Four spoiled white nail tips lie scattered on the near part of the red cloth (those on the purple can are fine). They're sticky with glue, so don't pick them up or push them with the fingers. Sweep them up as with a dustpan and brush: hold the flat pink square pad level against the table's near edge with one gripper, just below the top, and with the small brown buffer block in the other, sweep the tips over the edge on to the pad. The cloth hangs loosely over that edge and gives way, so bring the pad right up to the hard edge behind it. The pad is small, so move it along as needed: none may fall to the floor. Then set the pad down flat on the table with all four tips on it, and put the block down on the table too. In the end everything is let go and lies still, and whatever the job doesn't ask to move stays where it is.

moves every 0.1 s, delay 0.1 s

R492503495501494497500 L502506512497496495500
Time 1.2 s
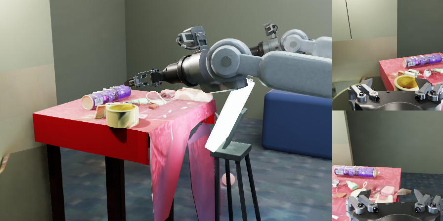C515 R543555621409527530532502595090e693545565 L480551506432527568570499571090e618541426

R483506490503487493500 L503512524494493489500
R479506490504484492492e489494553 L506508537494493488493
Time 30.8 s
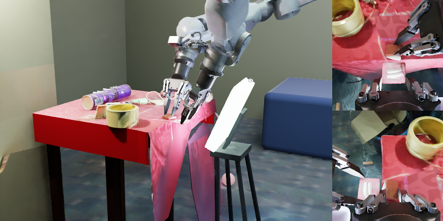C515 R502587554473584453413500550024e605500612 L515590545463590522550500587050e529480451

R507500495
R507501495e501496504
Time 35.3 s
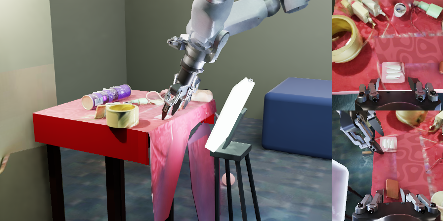C515 R512588583474584453413500549037e615495624 L501589554463590521550500587063e528481458

hold
hold
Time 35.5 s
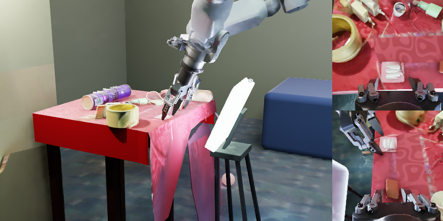C515 R512588583474584453413500550039e615494624 L501589554463590522550500587065e528481458

hold
R500493500 L499494500
R500487500 L499488500
R504475509 L507474497
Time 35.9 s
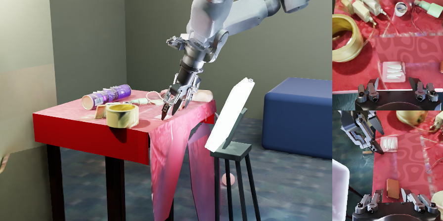C515 R512587583474584453413501549039e616494625 L501588553463591521549500587065e528480457

R509466517 L516465494
R510462524 L520460494
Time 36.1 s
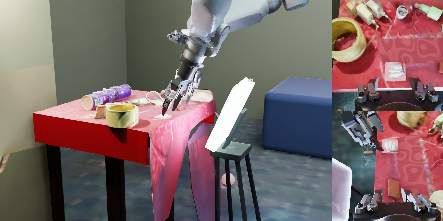C515 R514582585474585453413501549039e617491627 L502583552463591520549500587065e528478455

R510462522 L521459494
R506476512 L514474497e502497487
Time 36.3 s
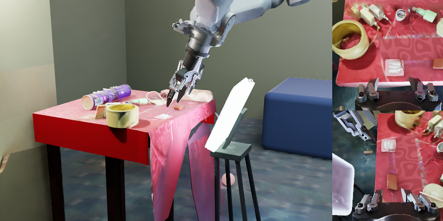C515 R516575590474585453413501549039e621488630 L506576550463591520549500587065e528475452

R500490503 L506490502e502504494
R500499497 L503500501
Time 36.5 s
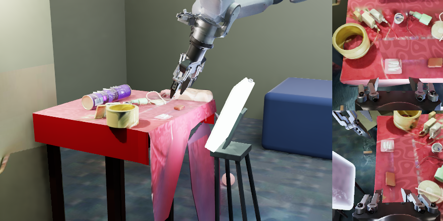C515 R517571593473584453413500550039e623486632 L508571549463590521549500587065e528474449

R500500498
hold
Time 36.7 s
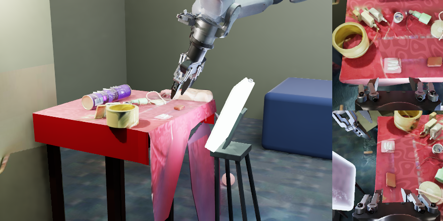C515 R517571592474584453413500549039e623486632 L508571549463590521549500587065e528474449

hold
hold
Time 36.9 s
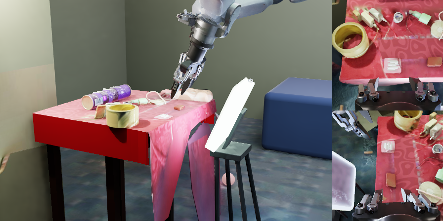C515 R517570592474584453413500549039e623486632 L508571549463590521549500587065e528474449

hold
hold
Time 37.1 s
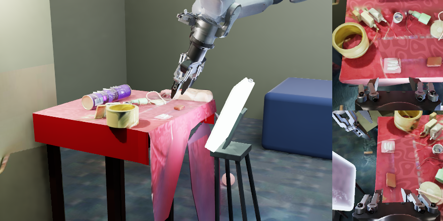C515 R517570592474584453413500549039e623486632 L508571549463590521550500587065e528474449

hold
hold
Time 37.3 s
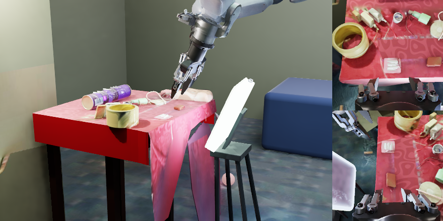C515 R517570592474584453413500549039e623486632 L508571549463590521550500587065e528474449

hold
hold
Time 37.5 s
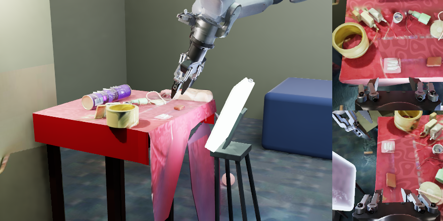C515 R517570592474584453413500549039e623486632 L508571549463590521550500587065e528474449

hold
hold
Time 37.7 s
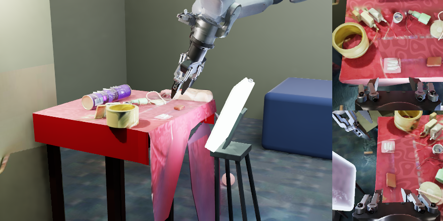C515 R517570592474584453413500549039e623486632 L508571549463590521550500587065e528474449

done
